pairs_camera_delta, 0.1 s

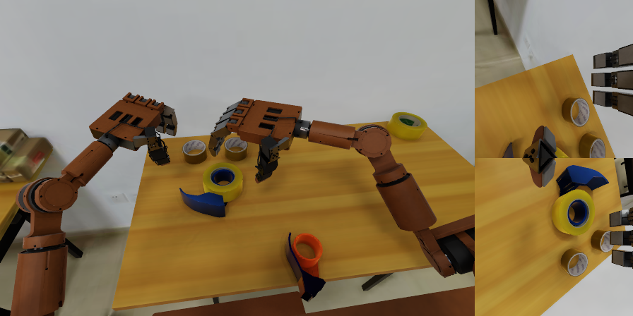R 41 19 640, 15 76 63, 23 60 -77, 114, tips -128 -32 146, -224 -161 112, -203 -194 107, -175 -220 94. L -237 -21 692, -3 75 66, -51 -58 64, 97, tips -133 46 138, -189 156 122, -164 185 120, -136 209 108. Base. Head -8 45. Camera 616, 0 -70 -71

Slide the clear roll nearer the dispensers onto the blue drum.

done
